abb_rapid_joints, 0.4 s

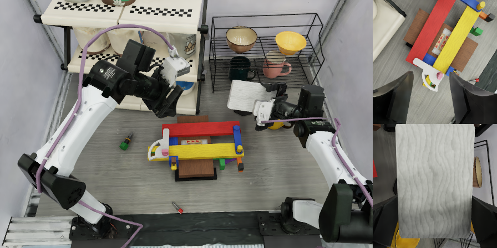R joints -4 67 44 -5 -47 -79, 361 -225 216, 65 69 -31, 57 -17 80, 95. L joints -33 89 105 -66 19 18, 279 70 307, 32 -61 -73, -86 -51 5, 53. Camera -193 21 953, 53 0 -85, -2 -100 -1
T_ROB_R: MoveAbsJ [-4.2,67.1,43.8,-5.1,-46.6,-79.4], vmax, fine, tool0;
T_ROB_R: g_MoveTo 95.3;
T_ROB_L: MoveAbsJ [-33.2,88.9,105.2,-66.3,19.1,18.5], vmax, fine, tool0;
T_ROB_L: g_MoveTo 52.6;

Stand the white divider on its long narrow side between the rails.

T_ROB_R: MoveAbsJ [13.1,70.6,33.1,28.2,-53.5,-93.3], vmax, fine, tool0;
T_ROB_R: g_MoveTo 54.8;
T_ROB_L: MoveAbsJ [-39.8,93.4,110.6,-61.5,17.0,14.4], vmax, fine, tool0;
T_ROB_L: g_MoveTo 52.5;
